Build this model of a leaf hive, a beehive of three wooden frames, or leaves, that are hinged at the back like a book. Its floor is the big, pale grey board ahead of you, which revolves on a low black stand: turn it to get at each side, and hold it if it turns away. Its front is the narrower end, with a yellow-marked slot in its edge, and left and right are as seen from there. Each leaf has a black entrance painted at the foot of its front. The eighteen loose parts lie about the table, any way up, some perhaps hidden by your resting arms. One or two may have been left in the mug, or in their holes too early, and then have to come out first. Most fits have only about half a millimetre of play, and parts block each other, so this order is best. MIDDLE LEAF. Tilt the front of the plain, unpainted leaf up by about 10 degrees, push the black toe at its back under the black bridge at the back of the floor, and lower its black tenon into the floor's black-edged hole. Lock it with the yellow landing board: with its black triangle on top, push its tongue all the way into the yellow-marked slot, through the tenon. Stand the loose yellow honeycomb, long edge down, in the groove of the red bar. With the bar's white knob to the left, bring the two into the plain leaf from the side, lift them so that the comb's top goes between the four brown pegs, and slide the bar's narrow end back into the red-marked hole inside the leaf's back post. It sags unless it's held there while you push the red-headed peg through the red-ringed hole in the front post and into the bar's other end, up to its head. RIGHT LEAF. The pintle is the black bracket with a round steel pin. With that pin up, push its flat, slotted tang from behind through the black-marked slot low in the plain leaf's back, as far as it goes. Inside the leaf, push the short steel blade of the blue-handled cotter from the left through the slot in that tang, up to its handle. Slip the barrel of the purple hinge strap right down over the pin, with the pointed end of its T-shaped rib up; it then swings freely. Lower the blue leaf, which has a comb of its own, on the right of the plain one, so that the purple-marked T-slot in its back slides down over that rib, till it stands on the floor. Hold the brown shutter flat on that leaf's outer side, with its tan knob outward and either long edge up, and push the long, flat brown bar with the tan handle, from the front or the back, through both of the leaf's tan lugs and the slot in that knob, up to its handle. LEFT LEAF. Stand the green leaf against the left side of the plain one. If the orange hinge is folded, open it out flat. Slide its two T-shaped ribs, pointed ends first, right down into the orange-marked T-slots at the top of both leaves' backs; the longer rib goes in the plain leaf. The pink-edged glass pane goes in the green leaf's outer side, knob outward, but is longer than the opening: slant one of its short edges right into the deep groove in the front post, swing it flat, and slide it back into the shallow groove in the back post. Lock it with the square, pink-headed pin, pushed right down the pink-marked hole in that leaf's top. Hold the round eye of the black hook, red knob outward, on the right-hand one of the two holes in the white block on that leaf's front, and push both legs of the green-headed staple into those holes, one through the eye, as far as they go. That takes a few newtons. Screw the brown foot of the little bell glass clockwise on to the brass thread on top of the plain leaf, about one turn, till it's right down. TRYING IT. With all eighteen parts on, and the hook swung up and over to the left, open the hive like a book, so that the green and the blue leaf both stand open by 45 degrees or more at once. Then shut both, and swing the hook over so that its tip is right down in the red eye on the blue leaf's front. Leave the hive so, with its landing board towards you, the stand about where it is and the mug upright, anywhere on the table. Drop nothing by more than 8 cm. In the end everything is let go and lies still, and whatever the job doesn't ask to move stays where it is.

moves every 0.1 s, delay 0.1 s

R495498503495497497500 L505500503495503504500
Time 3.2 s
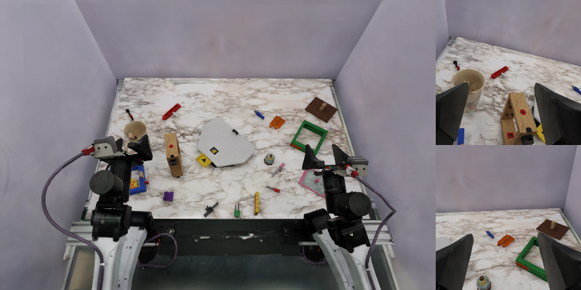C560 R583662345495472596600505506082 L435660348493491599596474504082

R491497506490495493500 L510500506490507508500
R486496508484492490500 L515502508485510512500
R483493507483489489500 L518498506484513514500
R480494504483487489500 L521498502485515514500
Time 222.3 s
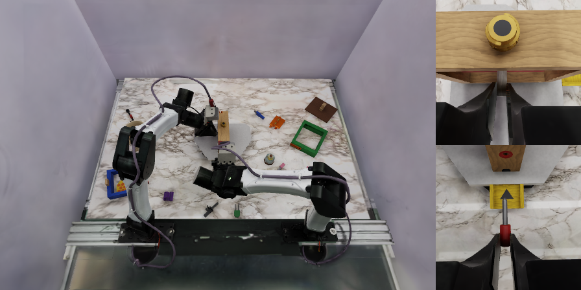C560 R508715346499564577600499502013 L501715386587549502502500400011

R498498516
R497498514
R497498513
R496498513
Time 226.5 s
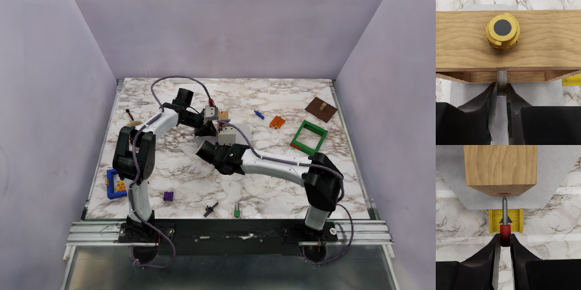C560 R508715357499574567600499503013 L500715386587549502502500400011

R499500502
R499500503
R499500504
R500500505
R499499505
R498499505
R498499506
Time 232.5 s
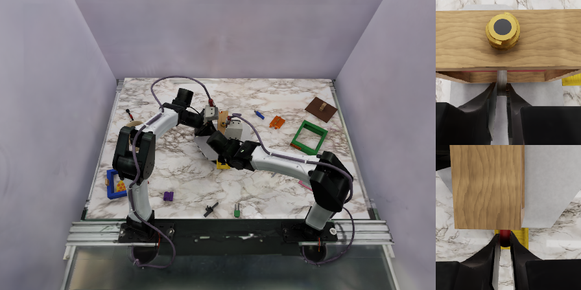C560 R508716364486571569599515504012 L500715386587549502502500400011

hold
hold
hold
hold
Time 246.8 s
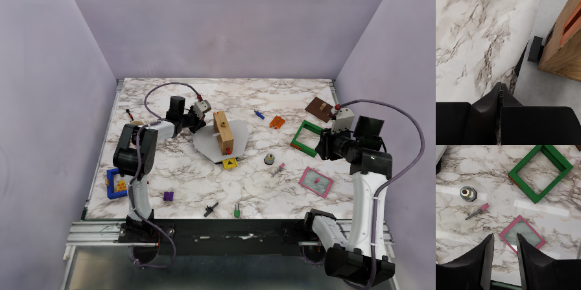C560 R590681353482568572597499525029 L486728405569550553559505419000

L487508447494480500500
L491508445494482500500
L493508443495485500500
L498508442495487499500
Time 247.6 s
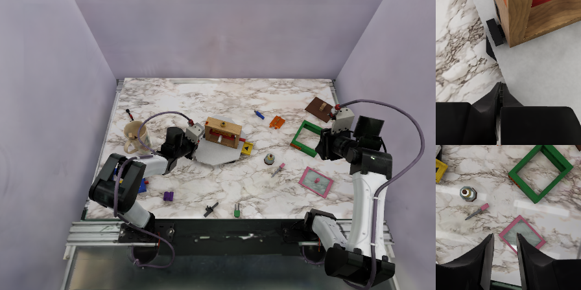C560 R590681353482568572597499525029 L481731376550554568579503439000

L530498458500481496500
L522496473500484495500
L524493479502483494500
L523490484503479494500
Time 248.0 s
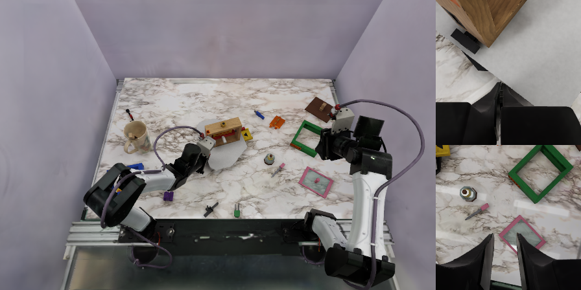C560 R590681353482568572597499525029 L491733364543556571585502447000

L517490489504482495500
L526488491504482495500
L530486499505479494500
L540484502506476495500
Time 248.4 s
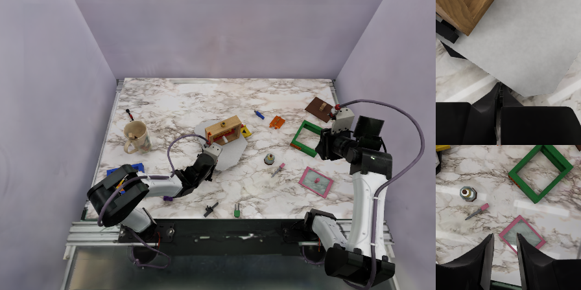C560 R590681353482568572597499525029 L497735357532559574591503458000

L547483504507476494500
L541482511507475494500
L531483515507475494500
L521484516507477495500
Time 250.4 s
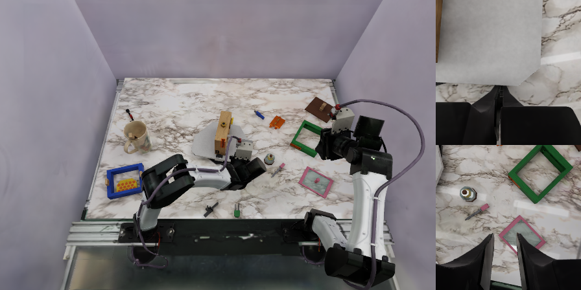C560 R590681353482567572597499525029 L525734360509559580599500489000

L496486510509494499500
L495489510508495500500
L494490510506495500500
L495492509505496500500
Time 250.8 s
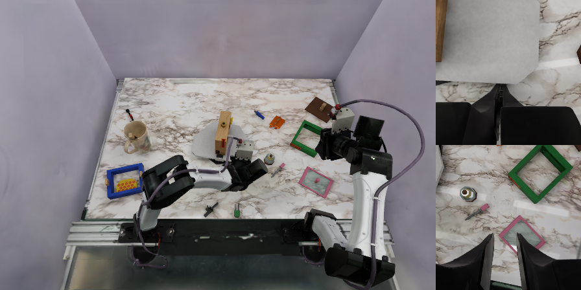C560 R590681353482567572597499525029 L525732360508556583600500491000

L497493507504497499500
L497494506503498500500
L497495505502498500500
L497497504
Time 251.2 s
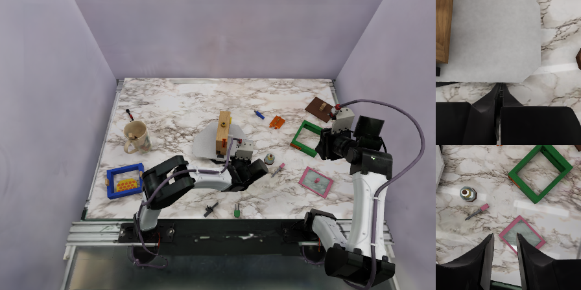C560 R590681353482567572597499525029 L525731361507553584600500492000

L497498503
L498499502
L498500501
L498501501
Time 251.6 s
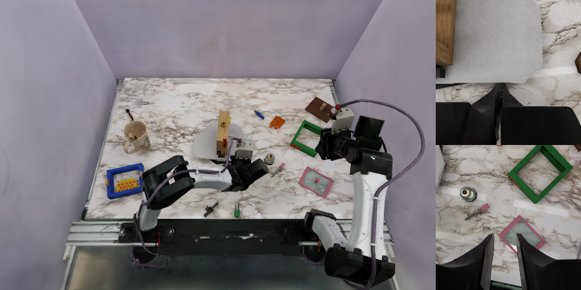C560 R590681353482567572597499525029 L525730361506552585600500493000

L498501500
L498501500
L498501500
L498502500
L498502500
L498502499
L498502499
L498497492
L498491486500500500500
L499478486
L501465486
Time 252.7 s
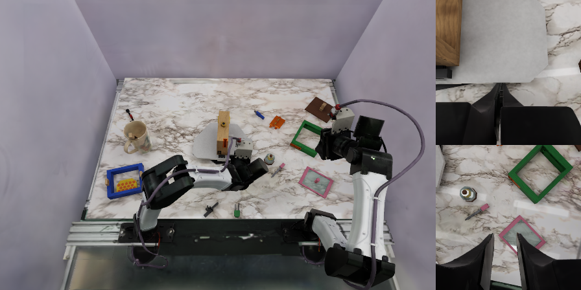C560 R590681353482567572597499525029 L523729362503552586600501496000

L502463475498506499523
L500469464496510500523
L493482451494515502520
L490493440492519505500
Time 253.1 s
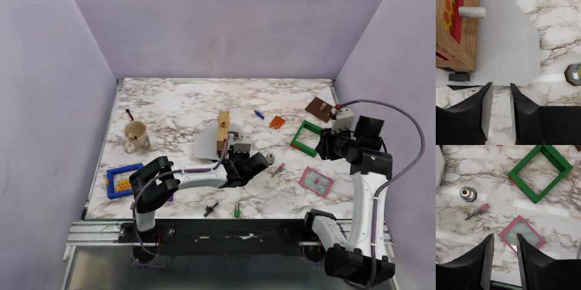C560 R590681353482567572597499525029 L522713360506549587600495496022

L487505436490521508500
L485511436489522509500
L484514437488523509500
L482517437488524510500
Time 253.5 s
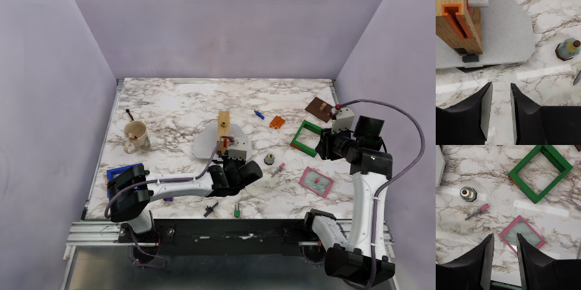C560 R590681353482567572597499525029 L517708348516550585599496484022

L480518437488525510500
L478520437489526510500
L478522441489525510500
L475525442489525510500
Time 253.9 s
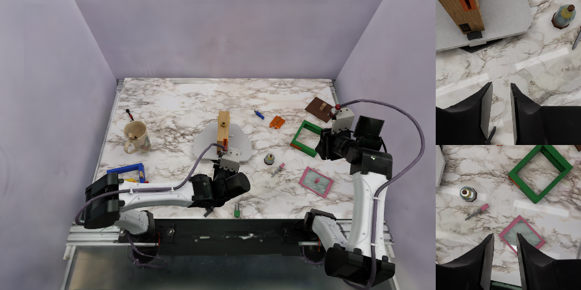C560 R590681353482567572597499525029 L511706335528554579595497468022

L474527443489525511500
L472531444489525511500
L470533445490526512500
L470535448490526512500
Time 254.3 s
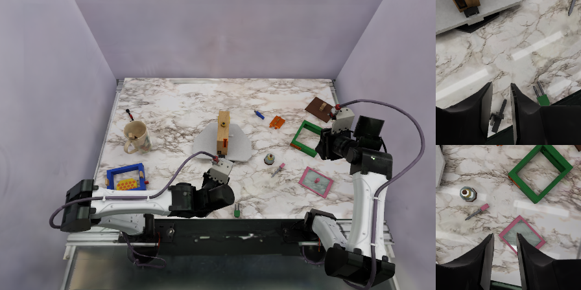C560 R590681353482567572597499525029 L503706324539558572589496454022

L471536451491525512500
L478533459491521511500
L481533464492519511500
L483533467493518512500
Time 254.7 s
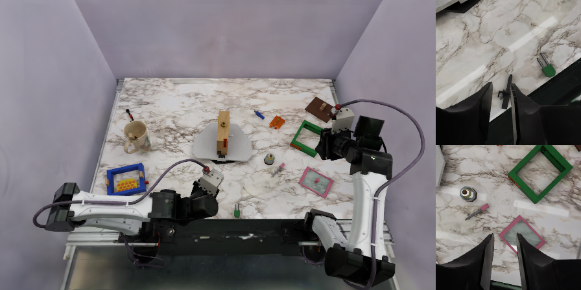C560 R590681353482567572597499525029 L497709317547560565583496444022

L483534468493518512500
L484532469493517511500
L486530471493516510500
L488530472494515510500
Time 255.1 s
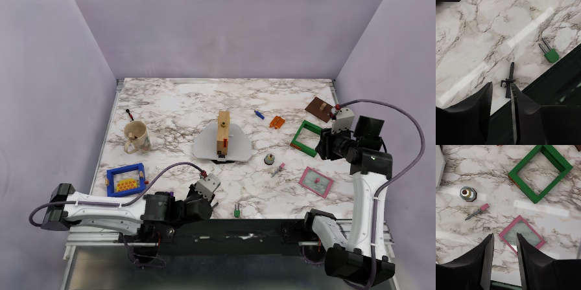C560 R590681353482567572597499525029 L493711313549563560579497438022

L488529473494515510500
L488529474494515510500
L488528475494515509500
L490527476494514509500
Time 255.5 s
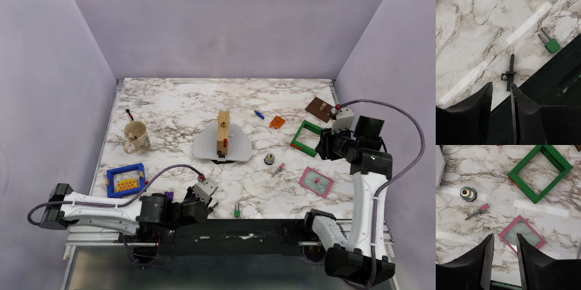C560 R590681353482567572597499525029 L491713311551564558576498435022

L492526477495513509500
L494525478495512509500
L494525479495511509500
L494525481495510509500
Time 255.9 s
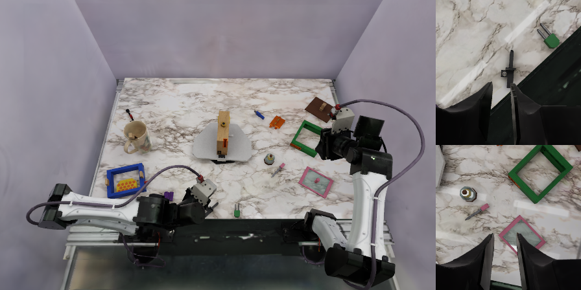C560 R590681353482567572597499525029 L491713311553564556574497433022

L494524481495510509500
L495521483495509508500
L497513488496506505500
L499507493498504503500
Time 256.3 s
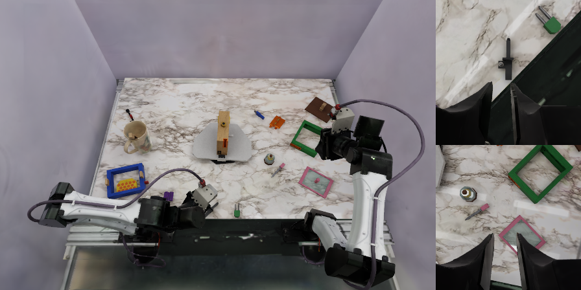C560 R590681353482567572597499525029 L489718306552569550569500428022

L500503497
hold
hold
hold
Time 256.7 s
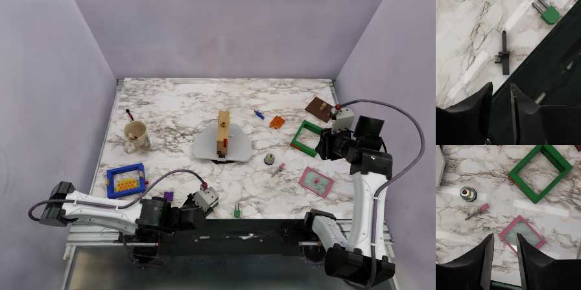C560 R590681353482567572597499525029 L489719305552571548568500426022

hold
L501501503
L502503505
L502505507501498499500
L504504507
L506503508501498498500
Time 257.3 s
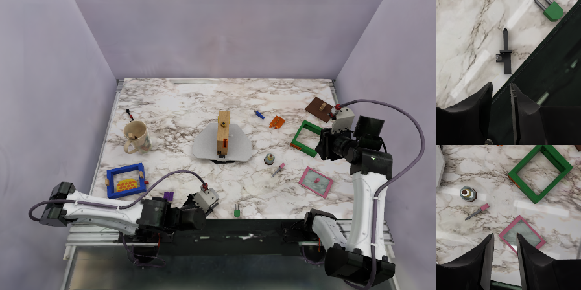C560 R590681353482567572597499525029 L488721306551571548567502426022

L507502509500498497500
L508502509500498497500
L507501508500498497500
L509501507500499496500
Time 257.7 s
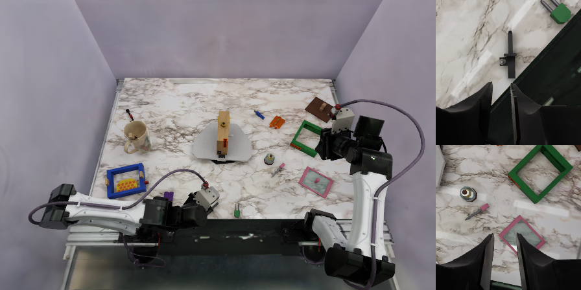C560 R590681353482567572597499525029 L489723308550571549568503427022

L509502507500499496500
L509503507500499496500
L510503507500499497500
L512502507500500496500
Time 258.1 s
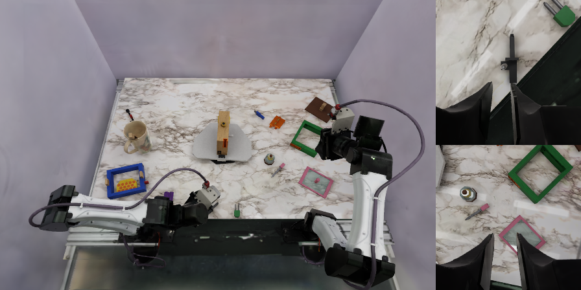C560 R590681353482567572597499525029 L490725309550571549568503427022

L512501507500499496500
L511501507500499496500
L512501507500499496500
L511501507500499496500
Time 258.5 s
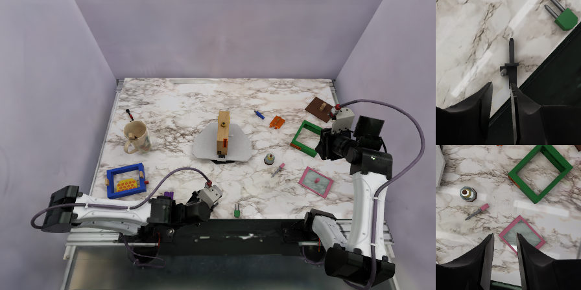C560 R590681353482567572597499525029 L491727311549572549568503427022

L510501507500499496500
L510501507500499496500
L510500506500499495500
L509499505500499496500
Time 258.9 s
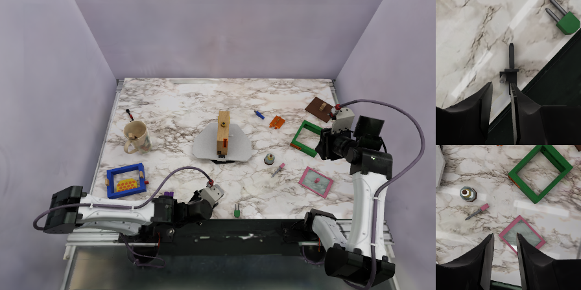C560 R590681353482567572597499525029 L492729312549572549568503427022

L507497504500499496500
L507495504500499496500
L506495504500499496500
L505495504500499496500
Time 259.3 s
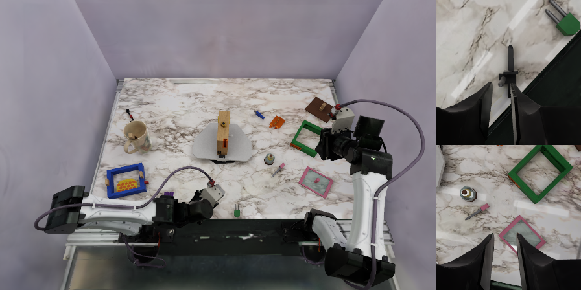C560 R590681353482567572597499525029 L493729312550571549568503427022

L505496503500499497500
L503497502
L502498501
hold
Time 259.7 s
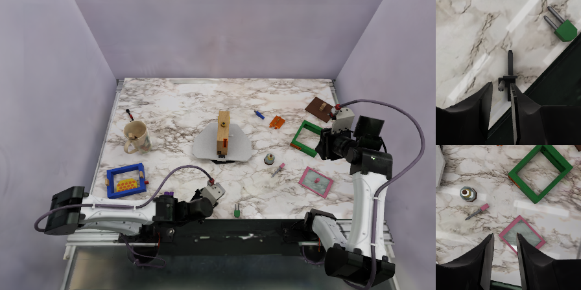C560 R590681353482567572597499525029 L494728313551570550569501427022

hold
hold
hold
L500499500500500499477
L500499500500500499477
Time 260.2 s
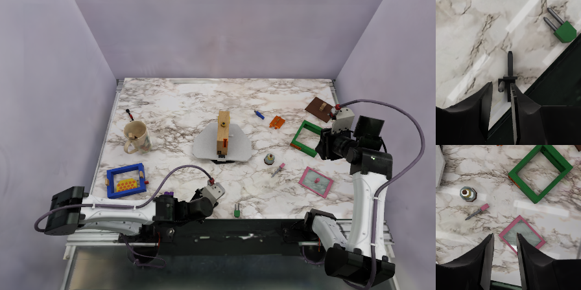C560 R590681353482567572597499525029 L494728313551570550569501427014

L500499500500500500486
L500500500501500500495
L500500500501500500494
L500500500501500500494
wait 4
R499503515501497501500 L499494501
R497505530502495501500 L499489501
R496507544503493501500 L499484501
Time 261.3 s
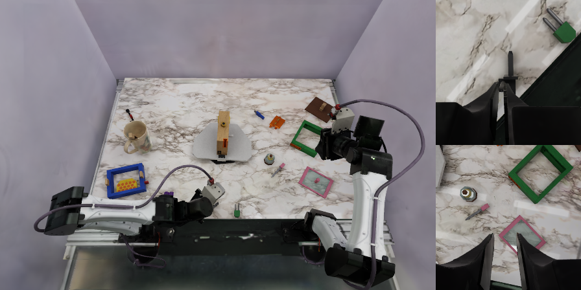C560 R590680354481567572597500526029 L494728313552570550569501427006

R497505540504494501500 L500484501
R495505542506493501500 L503479505500497500494
R494503543508493500500 L505475508500494500494
R491503548510491500500 L506472511500492500494
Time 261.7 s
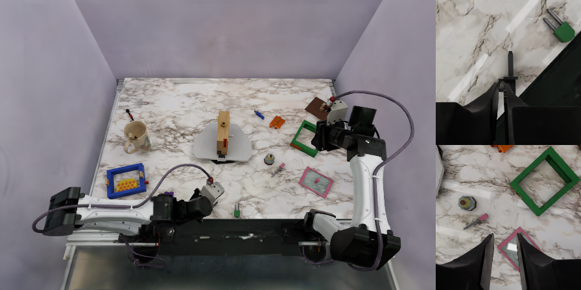C560 R589685365476567570595502531029 L494725313552570550569501427006

R492505540507493500500 L504478510500493500494
R492509540507493500500 L503484515499489501494
R490509541508492500500 L503487520498485501494
R487512546508491501500 L506485525498482501494
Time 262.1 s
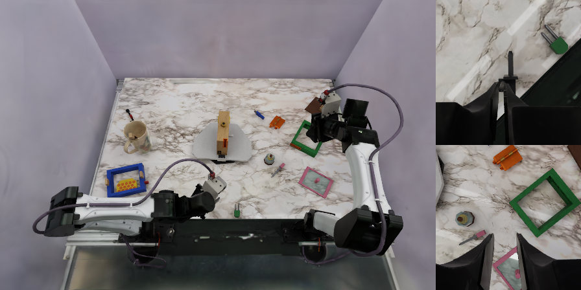C560 R587688376471565571593502536029 L495720317547570553574502432006

R490512537506492500500 L507485520499485499494
R489514536506492500500 L507485521499485499494
R487512537508492500500 L506486523499484499494
R483516542508490501500 L507485528499481499494
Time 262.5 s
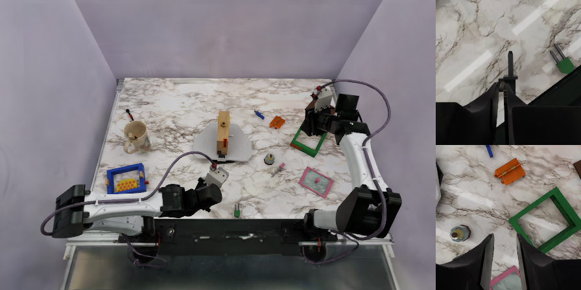C560 R584693386466563570591502542029 L497718323540571558582501443006

R486514534507492501500 L505487522499484499494
R485516532507492501500 L505488522500484499494
R484514533509492500500 L504489525500483499494
R479520537509490501500 L505488531500481499494
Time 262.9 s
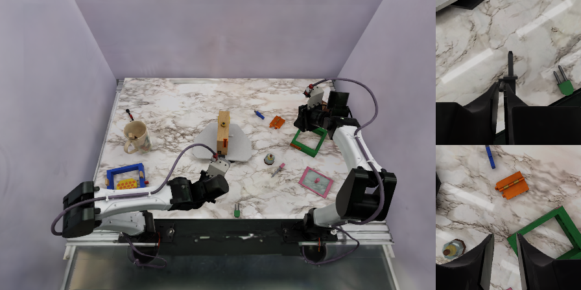C560 R580699395460560569588502548029 L499716329531571563589501455006

R483520529506492501500 L503489525500484499494
R483522527506492501500 L502489525500484499494
R481520527508492501500 L502490526500483499494
R477525530509490501500 L502491533500481499494
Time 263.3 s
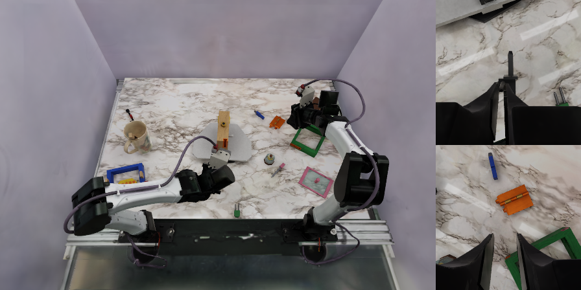C560 R576707403455558568584503554029 L501715337523571566595500468006

R480522523507492501500 L501492526501484499494
R480525521506492501500 L500493524501485499494
R480525520507492501500 L499493523501486500494
R476529521507490501500 L500493527501485500494
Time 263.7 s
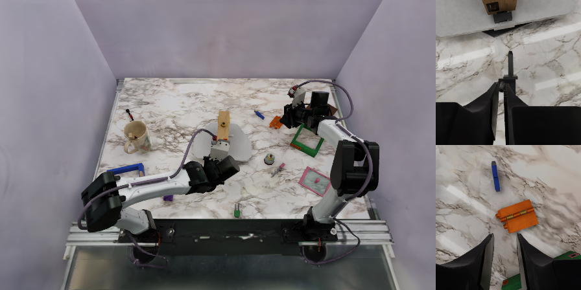C560 R571715409450555567581502559029 L502714344514571569598500480006

R480526515505492501500 L499494522501487500494
R482523512505493501500 L498495516501490500494
R484515511507494501500 L498495512501493500494
R484515511507493501500 L498495512501494500494
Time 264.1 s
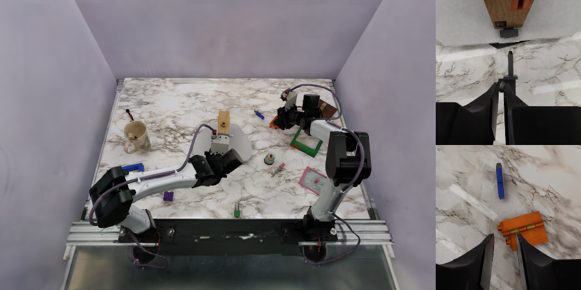C560 R566723413445554564577502564029 L502715349509571570599499488006

R484518508505493501500 L499494513501494500494
R486516505504495501500 L500494511501495500494
R490509503504496500500 L502494513501496500494
R492503502504497500500 L501495514501496500494
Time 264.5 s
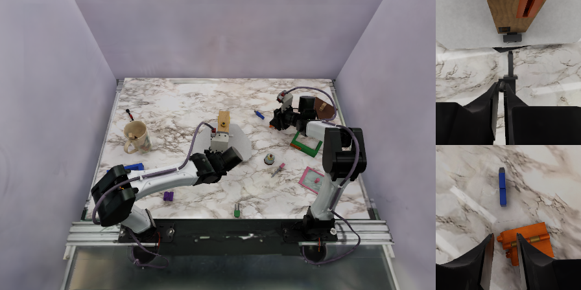C560 R563728415443552563574501567029 L501715351507571570600500490006

R494502500503497500500 L501495515501497500494
R495504499 L502497514
R495505498 L504498513
R495505498 L506499512
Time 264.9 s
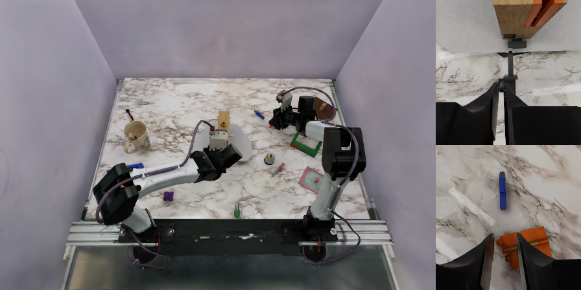C560 R563727416442550564574499567029 L500716354505571570600500493006

R496505498 L506499510
R497507497 L505498507
R499507496 L504497506
R500505497 L504496505
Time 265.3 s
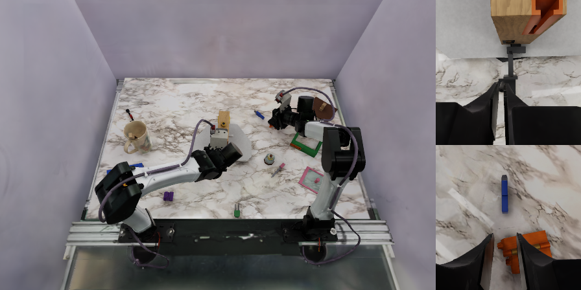C560 R562728415441550564573499569029 L501716355505571571600500493006

R500502498 L503497504
L503497504
L503497504
L503497503
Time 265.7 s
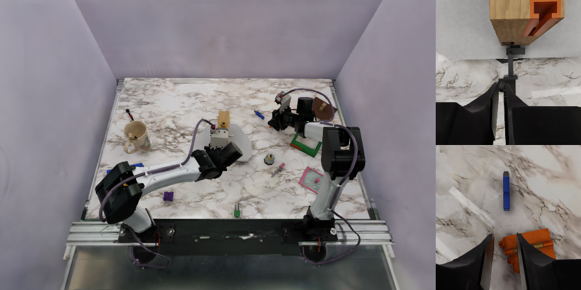C560 R562728415441550563573499569029 L501716356505570571600500493006

L502498501
hold
hold
L499501498
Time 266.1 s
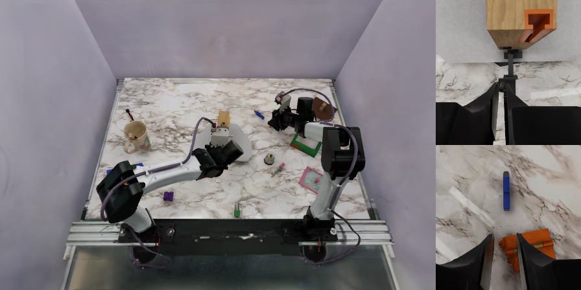C560 R562728415441550563573499569029 L502715357505570571600499494006

L499501498
L499501498
L499501498
hold
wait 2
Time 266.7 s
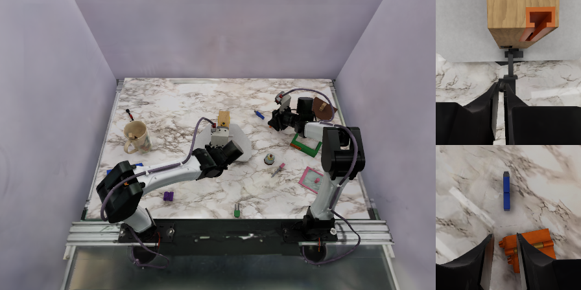C560 R562728415441550563573499569029 L501716356505571571600500493006

hold
L499499499501499500494
L498499499502498500494
L497499500502498500494
L496499503503497501494
L495499503503497501494
L496499503503497501494
L496499503502497501494
L496499503503497501494
L496499503503497501494
L496499503503497501494
L496499502502497500494
L497500501
hold
